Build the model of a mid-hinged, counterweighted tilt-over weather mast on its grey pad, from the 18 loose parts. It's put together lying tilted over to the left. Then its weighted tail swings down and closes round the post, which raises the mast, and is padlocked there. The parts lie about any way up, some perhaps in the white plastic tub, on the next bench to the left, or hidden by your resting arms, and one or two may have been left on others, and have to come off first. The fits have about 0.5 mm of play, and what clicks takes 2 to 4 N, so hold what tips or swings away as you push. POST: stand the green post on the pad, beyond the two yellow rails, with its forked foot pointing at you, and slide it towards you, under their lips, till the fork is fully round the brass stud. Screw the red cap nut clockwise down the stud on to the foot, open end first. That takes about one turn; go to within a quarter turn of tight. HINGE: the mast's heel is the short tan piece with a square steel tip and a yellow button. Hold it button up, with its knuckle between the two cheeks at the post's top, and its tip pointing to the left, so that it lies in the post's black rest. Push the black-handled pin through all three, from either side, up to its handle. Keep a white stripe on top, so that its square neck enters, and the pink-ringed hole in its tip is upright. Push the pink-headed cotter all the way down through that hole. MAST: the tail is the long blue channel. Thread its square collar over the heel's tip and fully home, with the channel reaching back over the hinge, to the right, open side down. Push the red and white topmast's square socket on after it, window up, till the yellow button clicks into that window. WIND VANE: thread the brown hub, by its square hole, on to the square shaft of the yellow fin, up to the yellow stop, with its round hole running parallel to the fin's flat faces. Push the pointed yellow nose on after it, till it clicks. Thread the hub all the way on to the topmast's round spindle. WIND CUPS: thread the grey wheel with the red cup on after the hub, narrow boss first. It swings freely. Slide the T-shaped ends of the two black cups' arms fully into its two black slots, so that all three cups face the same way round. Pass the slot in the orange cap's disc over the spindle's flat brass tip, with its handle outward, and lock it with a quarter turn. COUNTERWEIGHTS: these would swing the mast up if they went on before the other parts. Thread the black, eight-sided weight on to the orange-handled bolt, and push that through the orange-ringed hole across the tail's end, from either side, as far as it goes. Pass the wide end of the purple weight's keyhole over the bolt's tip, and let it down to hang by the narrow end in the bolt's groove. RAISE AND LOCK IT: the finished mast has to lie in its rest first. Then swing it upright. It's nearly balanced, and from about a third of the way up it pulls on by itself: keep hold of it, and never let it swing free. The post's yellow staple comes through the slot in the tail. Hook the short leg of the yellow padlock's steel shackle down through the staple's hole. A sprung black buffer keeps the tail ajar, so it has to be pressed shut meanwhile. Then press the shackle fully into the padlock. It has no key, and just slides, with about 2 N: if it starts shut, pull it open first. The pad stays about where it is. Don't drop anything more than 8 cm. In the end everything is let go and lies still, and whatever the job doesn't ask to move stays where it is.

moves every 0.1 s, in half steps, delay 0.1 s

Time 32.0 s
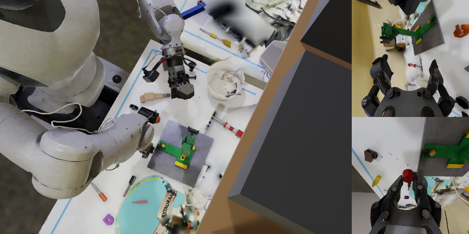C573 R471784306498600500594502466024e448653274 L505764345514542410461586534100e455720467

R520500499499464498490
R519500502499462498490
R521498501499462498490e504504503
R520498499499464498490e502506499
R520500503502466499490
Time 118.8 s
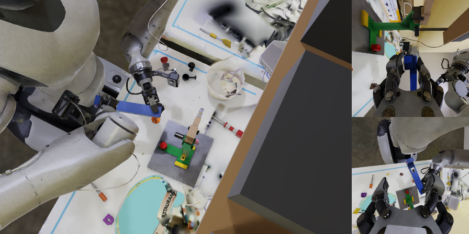C573 R442721322463582544548476584099e408638250 L485757331535500406500400500033e503704433

R458498447451456469500e463438537
R473498455461468477500e468454530
R486498471477482485500e478472518
R494498488490494494500e488488508
R500498496
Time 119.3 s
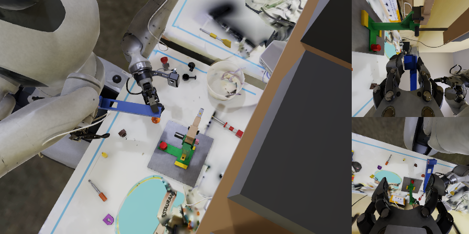C573 R434720312475597505518500598099e401626257 L485757331535500406500400500033e503704433

hold
hold
hold
R509514518500500500460
R519528537500500500460
R521538550501498502465e578486543
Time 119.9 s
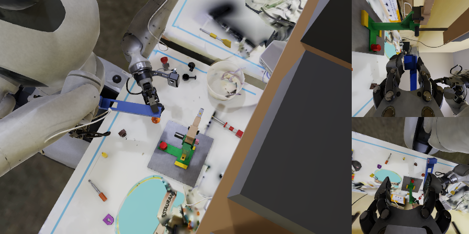C573 R435722314476597504519501598077e404625258 L485757331535500406500400500033e503704433

R521542554501498502483e579480559
R514530531496498502493
R514528533
R513518525e532492533
R501508511e512488523
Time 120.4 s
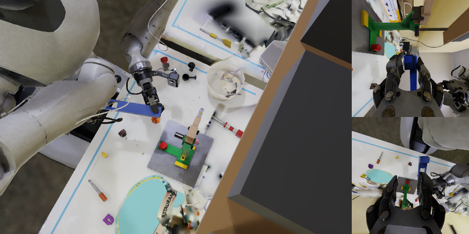C573 R440730324475597504518501598051e419624267 L485757331535500406500400500033e502704434

hold
hold
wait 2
R528502511502490499500 L499496525501492497490
R554504518502482499500 L499492547503482492490
R565508523500478500500e547486570 L503492555504478494490
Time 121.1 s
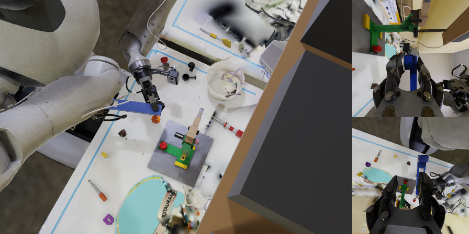C573 R444730326475597503513500599051e422622272 L485756334539500408497400499033e501705436

R566508525500474500500e546486578 L510490551502478495490e464520561
R561506514495478498500 L514490540502480495490e460520563
R561506518497480499500 L523490537501476497490
R564508524500476500500 L530484532499476498490
R558508522500478500500 L527486527499480498490
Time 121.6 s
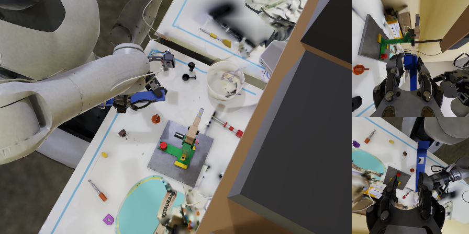C573 R460732331475597498492500600051e433622286 L489753346557499418493400496033e494708447

R558508522500478500500 L538486521499478498490e467514537
R564508524500476500500 L550484519497476499490e460518540
R557508520500480500500 L550486519496476500490
R544508516500486500500 L551492512496484502490
R533506512500488500500 L552498505497488504490e487500518
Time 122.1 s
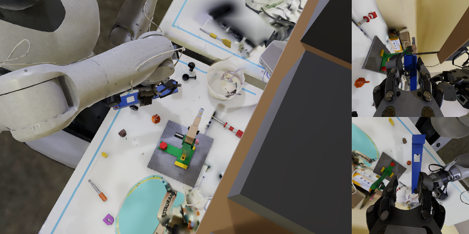C573 R475733337477597493472500596051e442627296 L500750351572498430493400496033e489710453

R525504510500490500500 L554496504498490501490e481502521
R520504508500492500500 L544500507499492503490
R512504505e512518496 L527500504
R504502503e510514488 L520500499498498501490
L523500497e488504508
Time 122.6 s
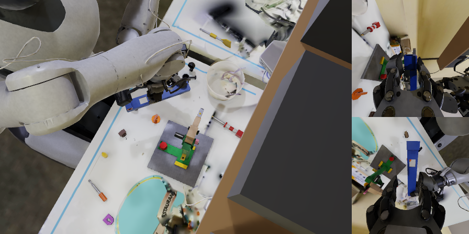C573 R480734338477597491466501594051e445630299 L510750351576499435496400497033e487710456

L523500497498498501490e488506511
L520504503
L514504502
L515502499498500501490
L517500498
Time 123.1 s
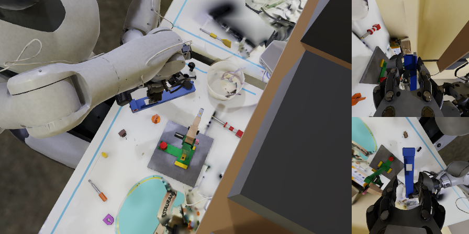C573 R480734339477597491466500594051e445631298 L514751351576499436498400498033e486711457

L517498498498500501490
Re504508491 L511498499e494502505
Re504508491 L504498500e491504505
hold
hold
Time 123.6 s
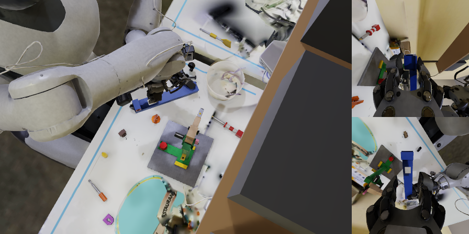C573 R480734339477597492466500594051e446632297 L516750351576500436499400499033e485711457

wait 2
R494524496497500499500
R487548493
R484538495
R484534495496500502500
R488538495
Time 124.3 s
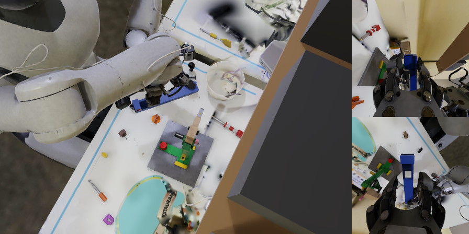C573 R479740338478597491466501594051e447635296 L516751351576499436498400499033e485711457

R486536494496498502500e515528490
R489528496e513528487
R487524502
R491522500
R494514496
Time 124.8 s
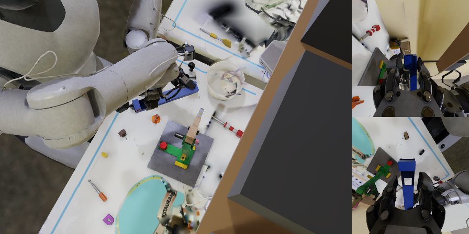C573 R477747337478597489466503594051e450639295 L516751351576499436498400499033e485711457

R496512496
R496512497
R495514498e507520487
R494516496e507522487
R491514500
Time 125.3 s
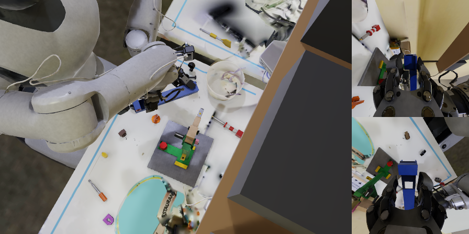C573 R476750336478597489466503594051e451642294 L516751351576499436498400499033e485711457

R496508500499500503460
R497504499498500501460
R500502500500500500462
R499502498500500500462
R499502498500500500462
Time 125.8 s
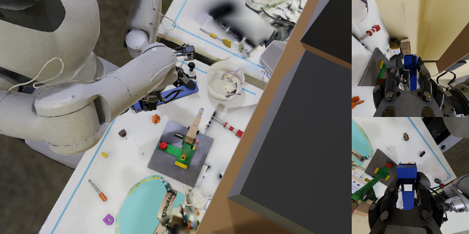C573 R476752337477597489466503594038e452643293 L516751351576499436498400499033e485711457

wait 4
L500500500500500500514
L500500500500500500510
L500500500500500500508
hold
hold
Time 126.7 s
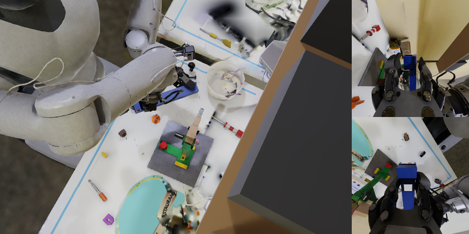C573 R475752336477597489466503594038e451643292 L516751351576499436498400499042e485711458

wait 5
R489494474 L485500514
R479488446500498500490 L467500528
R485490454 L471506523
R499482453500494500490 L475504513499500503540
R504472442500486500490 L474498511497500499540
R507466429499486498490 L469500509496500500540e473514514
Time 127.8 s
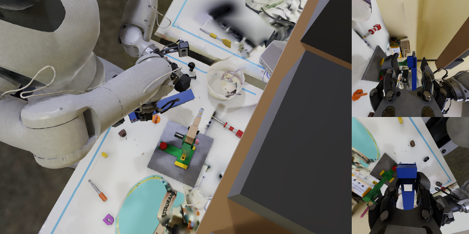C573 R473749326477597488461502592038e447639286 L511750355577498436497400500064e483711460

R503480458499492498490 L480502505498500501526e473512514
R512476462500490500490 L497498481494498501514
R521466453500480500490 L508490453487498497505
R533458441499480498490 L511486443485500496500
R521472462499490498490 L509490464490500498500
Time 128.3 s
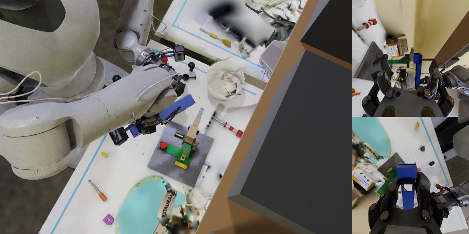C573 R475741313479596485448502585038e441634281 L508749350577493436497400507099e480716457

R529474465501488497490 L508492471493500499500e487522484
R537468459502476499490 L510494466492500497500e483526480
R542466454500478500490 L509496469490498498500
R549474460500476500490e500490513 L505500484
R562480462499470498490e508494521 L500502496
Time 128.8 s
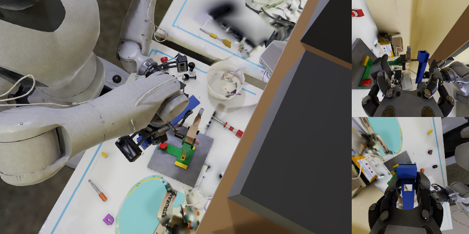C573 R483734303481597482433501574038e439632279 L510747342577487437495401515100e478721451

R546486472498478496490
R548500485500480500490
R562512489501470502490
R549512495500478500490e525514532
R543514501500482500490e524512535
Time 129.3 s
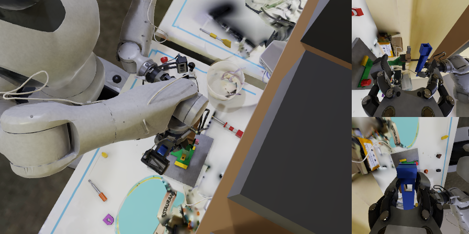C573 R497733298487597479417501556038e442634282 L510747341577487437495401515100e478722451

R546514497498480501490
R545516500500482500490
R535516503500486500490 Le490502507
R519508502500492500490 Le490502507
R510512502
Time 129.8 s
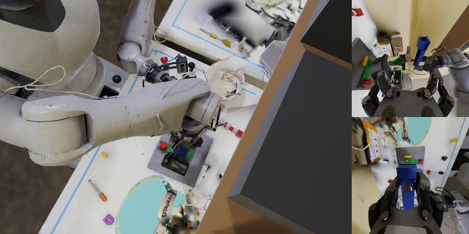C573 R507736298490597477410501544038e448639287 L510747341577486437495401515100e477722451

R509518500500496500490e507506514
R507520501e510506515
R506514499498496501490
R506512499
R506514499
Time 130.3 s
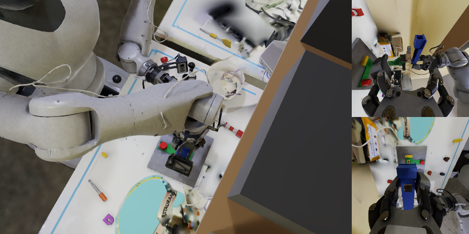C573 R508739298490597477409501541038e449641289 L510747341577487437495401515100e477722451

R506514499500496500490
R505512502
R503506501
hold
hold
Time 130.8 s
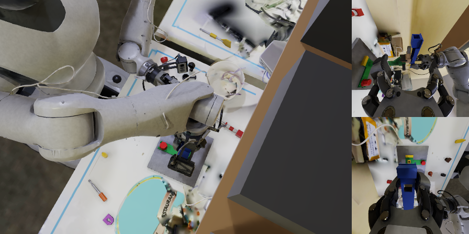C573 R509742298491597477408501540038e450642290 L510747341577487437495401515100e477722451

hold
R501500502496498497490
R499500503493498495490
R497500504495498498490
hold
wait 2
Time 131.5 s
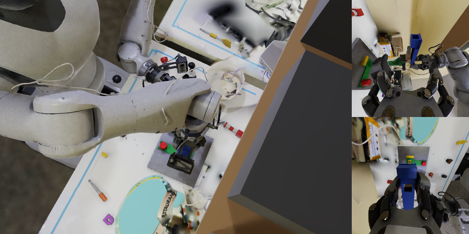C573 R509742298493596474408503539038e450642291 L510747341577487437495401515100e476722451

hold
R499504498
R496510497501502497490
R497510499
R496510497
R501512497
R499514498
R500510500
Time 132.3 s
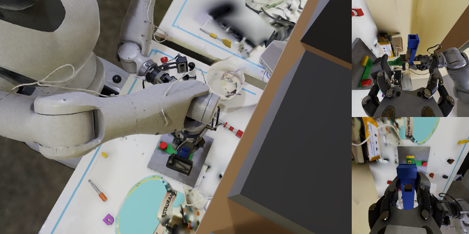C573 R509744298493596474408504539038e450642290 L510747341577487437495401515100e476722451

hold
hold
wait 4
R496500493
R495500487
R493500481
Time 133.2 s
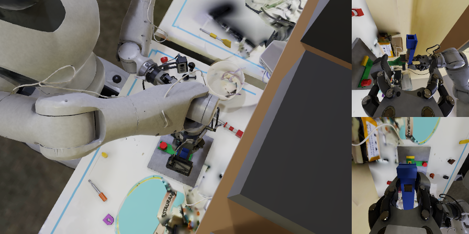C573 R509746297494596474408504539038e450643290 L510747341577487437495401515100e476722451

R493498481
R494498488
R495498489e497490508
R492498488e496488509
R494498488
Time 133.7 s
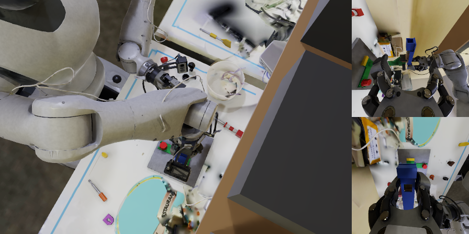C573 R508746294494596474408504540038e449641289 L510747341577487437495401515100e476722451

R495498489
R492498488
R493498490
R497498495
Re501496511
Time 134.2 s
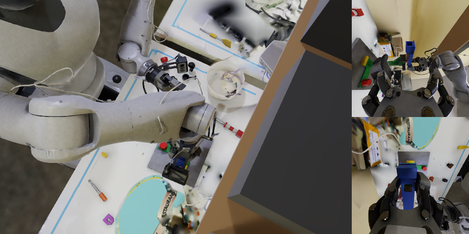C573 R506746292494596474408505539038e449640289 L510747341577487437495401515100e476722451

Re501496511
hold
hold
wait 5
R496500493
R495500489
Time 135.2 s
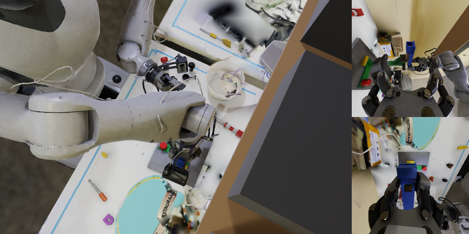C573 R506745291494596474408504539038e448639289 L510747341577487437495401515100e476722451

R495500485
R495502485
R496502488
R495500489e499492512
R495500489e499490512
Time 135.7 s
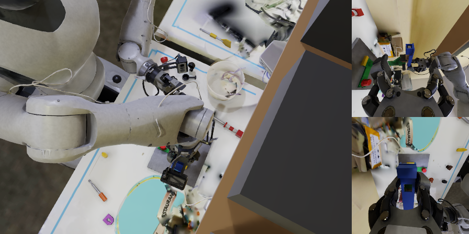C573 R505746289493596475408504539038e448639288 L510747341577487437495401515100e476722451

R496498488
R497500495
hold
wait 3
R496500488
R492500479
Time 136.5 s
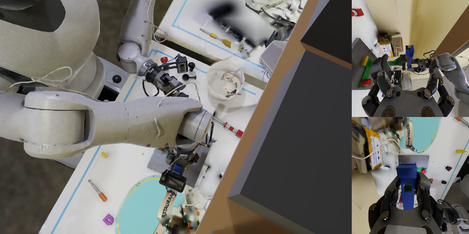C573 R504746287494596474408504539038e447637289 L510747341577487437495401515100e476722451

R490500480
R492500484
R493500486e499492512
R493500486e500492513
R495498487
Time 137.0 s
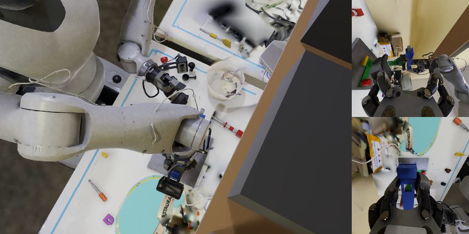C573 R503746283494597475408504540038e446636288 L510747341577487437495401515100e476722451

R496500488
R495500489
R495500489
R497500495e502496513
Re503498514
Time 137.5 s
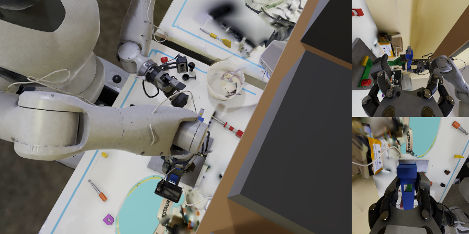C573 R502746281494597475408504539038e445635288 L510747341577487437495401515100e476722451

hold
hold
hold
R499500498498500501514
R499500498498500501509
R499500498498500501507
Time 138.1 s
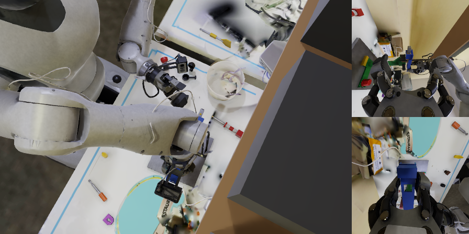C573 R501746280493596474408504539043e445634290 L510747341577487437495401515100e476722451

hold
hold
hold
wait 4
R504474507 L489504496511502499460
R505448515 L477510494521504496460
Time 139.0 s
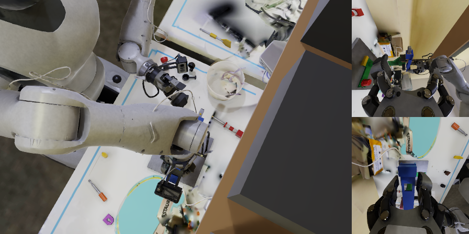C573 R501745281493596473408504539046e445634290 L510747341577487437495401513094e476722452

R504436529504506496486 L465516493527506495460
R495438538509510495486 L460520491532508493469
R496462522505506497492 L473510496518506495482
R487482531509514495500 L482510496518506495493
R469492554517526494500 L481520494529506494500
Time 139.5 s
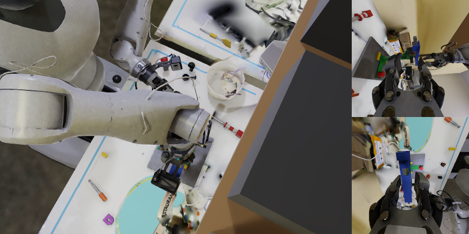C573 R501733288493597479411503546034e440627292 L503751340573499432490401491039e477721453

R478492536512516496500e481486485 L487510496519504497500e495500507
R480492532512516496500e482488482 L495512494519506497500e496498506
R475494548517528494500 L497522495530506494500
R475496548521530492500 L506526495534508492500
R482498536521528492500 L512524492532508493500
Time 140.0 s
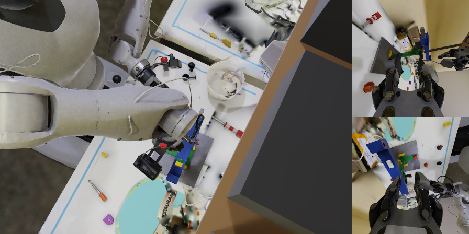C573 R494732300495600494423500564034e435623290 L500757338569513429484407467039e477720454

R488502524521530494500 L524526495532508493500
R490504521521530494500 L530526494532510493500
R494506514520530495500 L543526496534508492500
R495508512520532495500 L551528494534508492500
R496510509521532492500 L562528493532510493500
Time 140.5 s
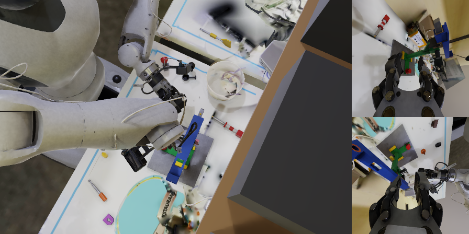C573 R492733306502599513443490582034e431622283 L507765336565531431474423441039e483717453

R495510507521530492500 L570528496534510492500e523486488
R497510504521530494500 L572528497533508490500e523488484
R499510503520530495500 L571526493531508491500
R498514501520532495500 L570524487533510490500
R499514503521530494500e479522450 L570524487533510490500
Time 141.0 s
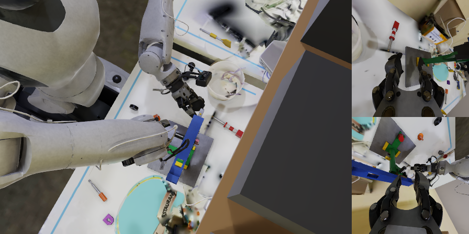C573 R493735308515594529467477591034e426623274 L523775335561549438464447423039e490713448

R497510499513518498500e486518464 L543512492517506494500
R498510501514518497500 L545510491519506493500
R502510504517526494500 L553526489530510494500
R497510499513518498500 L546508488519506493500
R497510499513518498500 L546508490517506494500
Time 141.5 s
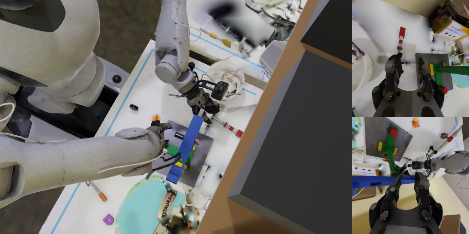C573 R494738308526589537484466593034e422627266 L536780333560559446455468416039e498708439

R504512500518526495500 L555524488529512494500
R497512499513518498500 L548508489521508492500
R497512499513518498500 L546504488519506493500e514488466
R502510499515522495500 L545518491522508495500
R496512497513518498500 L550510488519506493500
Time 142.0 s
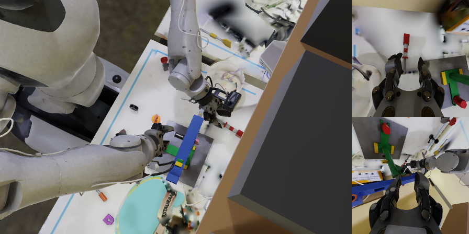C573 R495740309537583543499455589034e420631261 L547785330558567454448487416039e503705430

R499512498513518498500 L539508489515506495500
R502510499513520495500 L529508490514506497500
R497512499513518498500 L526504494512504496500
R497510499509512500500 L520500495507504496500
R501512497512518496500 L510500497
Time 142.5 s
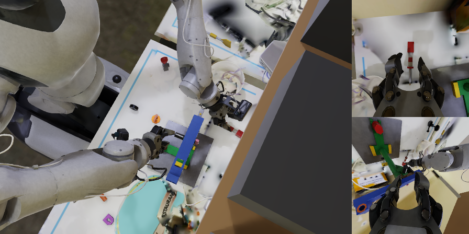C573 R496742308547576545511445583034e418636256 L555787328559570460444499417039e506702421

R503512496517526494500
R496512500513518498500
R496512502513518498500
R503510501518524495500
R497510504514516497500
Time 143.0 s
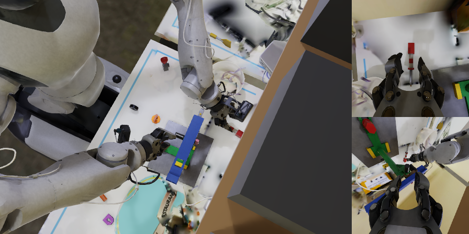C573 R497744307558569543523435573034e416641251 L556787328559570460444500417039e506701420

R496508502511512499500
R500506500510514497500
R498506501506510499500
R497504504
hold
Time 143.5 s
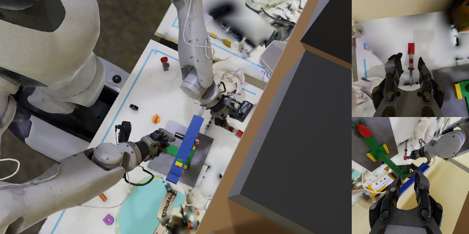C573 R497746307564565542529430565034e415645249 L556787328559570460444500417039e506701420

hold
hold
L512516492
L523530484
L515526490
L512522494
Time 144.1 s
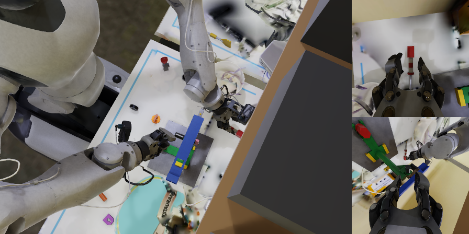C573 R497746307564564542529429565034e415646249 L559790326559570460443500418039e505703416

L515524490
L513522491501498502500
L511520495
L509516495
L507516496
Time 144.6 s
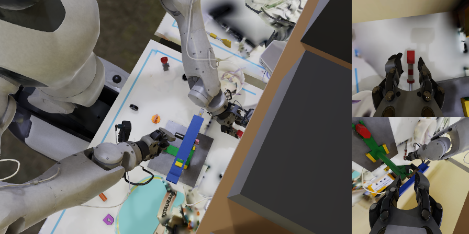C573 R497746307564565542529429565034e415646249 L562794323559570460443500418039e503705411

L504514496
L502510499
L502510499
L504512498
L503512496
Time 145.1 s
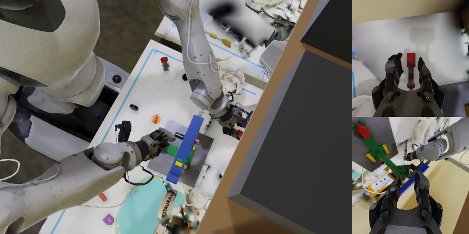C573 R497746307564565542529429565034e415646249 L564796322559570460444500417039e502706408

L500508500501500502461
L498506501501500502461
L499504503500500500475
L499504503500500500477
L497504504500500500477
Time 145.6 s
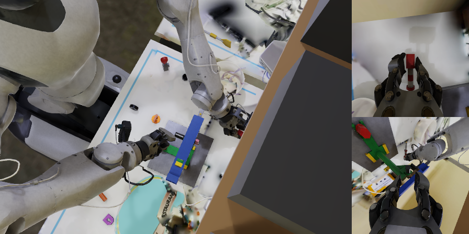C573 R497746307564565542529429565034e415646249 L565797322558571460443500418023e502707406

L497504504500498500477
L497504504
L496504502
L496504502
L496504502
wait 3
L498472501
L496444502500502500490
L501414502502514486490
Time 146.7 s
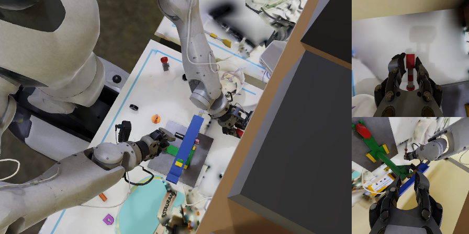C573 R497746307564565542529429565034e415646249 L563795323558572461444500417023e503705409

L501404506505522475490
L493414513506524472490
L490420512505524470490e515462553
L490428512507526470490e511466548
L488432513506524472490
